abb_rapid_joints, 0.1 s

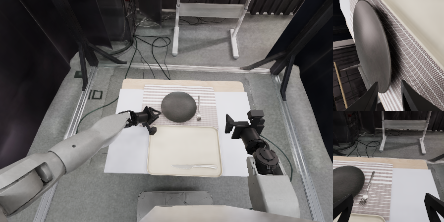R joints 31 -4 -2 125 -4 -26 1, 446 -240 267, 93 3 -37, 3 -100 0, 89. L joints 28 41 -67 -72 -55 -23 -3, 560 102 50, 39 -73 -55, -26 49 -83, 29. Torso joints -277. Base. Head 0 64. Camera 161 59 875, 46 -1 -89, -1 -100 0
T_ROB_R: MoveAbsJ [30.7,-4.2,-2.2,124.8,-4.4,-26.0,1.2], vmax, fine, tool0;
T_ROB_R: g_MoveTo 89.0;
T_ROB_L: MoveAbsJ [27.7,40.6,-67.1,-72.4,-55.4,-22.7,-2.6], vmax, fine, tool0;
T_ROB_L: g_MoveTo 28.6;
Set_torso [-277.1];
Set_base [0.0,0.0,0.0];
Set_head [0.0,64.0];

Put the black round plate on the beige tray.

T_ROB_L: MoveAbsJ [27.7,40.6,-67.1,-72.2,-55.4,-22.7,-2.8], vmax, fine, tool0;
T_ROB_L: g_MoveTo 30.1;
Set_base [-0.1,0.0,0.0];
